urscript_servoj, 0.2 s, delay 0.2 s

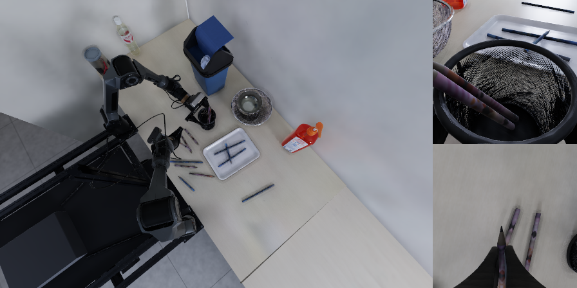R joints 75 100 -57 -11 28 -34, 178 49 86, 24 32 -92, 91 25 32, 6. L joints -5 122 -57 81 -60 -28, 373 64 67, 23 -88 -41, -97 -26 0, 86. Camera 191 -265 911, 16 21 -97, 79 -61 0
servoj([1.3034, 1.7372, -1.0021, -0.1904, 0.4949, -0.5990]) # right
rq_move(239) # right
servoj([-0.0846, 2.1378, -0.9873, 1.4159, -1.0397, -0.4974]) # left
rq_move(36) # left

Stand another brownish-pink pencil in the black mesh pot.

servoj([1.1732, 1.6017, -0.9291, -0.3111, 0.2657, -0.3452]) # right
rq_move(255) # right
rq_move(77) # left
